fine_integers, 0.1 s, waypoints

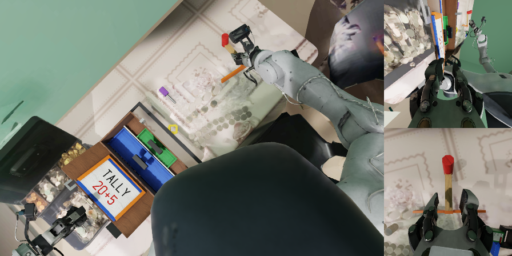R 569 -301 62, 65 17 -74, 26 -96 0, 52. L 180 380 212, 41 -76 -51, 23 -45 86, 18. Camera 190 20 1054, 15 -5 -99, -32 -95 0
56868,-30084,6153,-28238,-3798,-10843,5210,18014,38009,21155,20559,5054,3063,1802

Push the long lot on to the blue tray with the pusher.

57273,-29797,4523,-28239,-3906,-10790,5158,18068,38010,21128,20621,5072,3071,1768
